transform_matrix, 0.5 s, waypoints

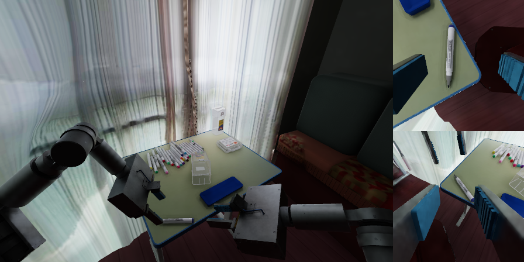R 325 -54 170, 38 75 -54, 89 -45 0, 37. L 382 111 120, 4 -45 -89, -100 -8 0, 74. Base. Camera 51 -1 580, 87 0 -50, 0 -100 0
right matrix: 0.241 0.894 0.378 0.325 0.482 -0.448 0.753 -0.054 0.842 0.000 -0.539 0.170; gripper: 0.037
left matrix: 0.074 -0.997 0.035 0.382 -0.889 -0.082 -0.451 0.111 0.453 0.002 -0.892 0.120; gripper: 0.074
base: 0.000 0.000 0.000

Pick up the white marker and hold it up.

right matrix: 0.241 0.894 0.377 0.325 0.482 -0.447 0.753 -0.053 0.842 0.000 -0.539 0.170; gripper: 0.036
base: 0.014 0.020 -0.031
